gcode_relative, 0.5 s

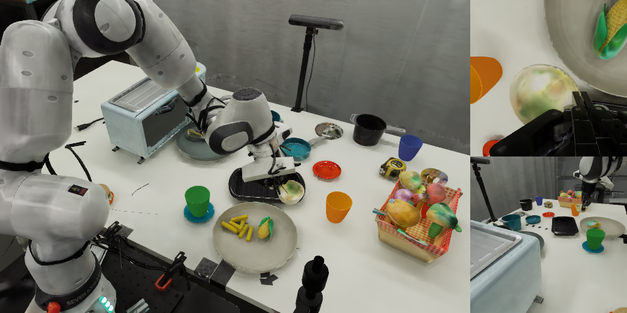R 526 -242 118, 13 -25 -96, -42 87 -28, 3. Camera -200 -504 891, 67 37 -64, 49 -87 0

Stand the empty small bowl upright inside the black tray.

G91 G1 X43.0 Y39.9 Z-6.1 A0.2 B-0.2 C1.6 S0.2
